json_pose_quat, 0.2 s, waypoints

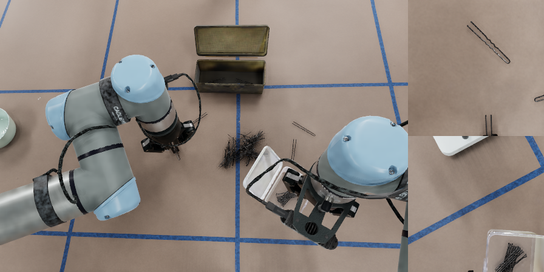R 278 -153 70, 0 0 -100, 50 87 0, 34. L 418 152 15, 0 0 -100, 41 -91 0, 7. Camera 160 -4 706, 38 11 -92, 3 -99 -10
{"right": {"position": [0.278, -0.153, 0.070], "rotation": [0.000, 0.257, 0.966, 0.000], "gripper": 0.034}, "left": {"position": [0.418, 0.152, 0.015], "rotation": [0.002, -0.978, -0.210, 0.001], "gripper": 0.007}}

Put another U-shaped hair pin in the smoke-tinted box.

{"right": {"position": [0.321, -0.152, 0.126], "rotation": [0.000, 0.191, 0.982, 0.000], "gripper": 0.015}, "left": {"gripper": 0.008}}
